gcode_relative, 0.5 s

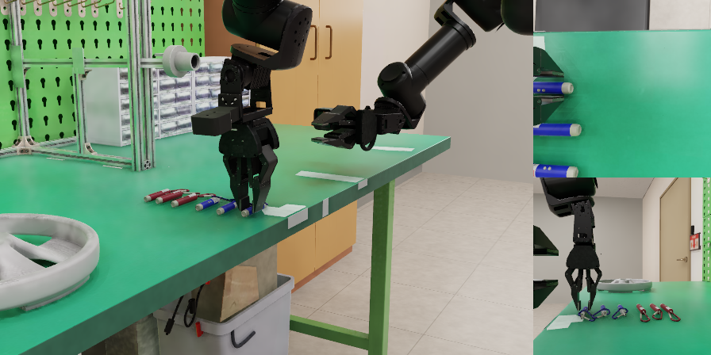R 393 -25 113, 19 98 0, 0 0 -100, 25. L 404 208 20, 0 -3 -100, 100 4 0, 20. Camera -173 1087 297, 51 -83 -22, -85 -53 0

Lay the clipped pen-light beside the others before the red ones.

T1 G91 G1 X0.0 Y0.0 Z0.0 A0.0 B0.0 C0.0 S25.8
T2 G91 G1 X26.6 Y-47.0 Z44.5 A-0.2 B0.1 C-0.2 S28.5
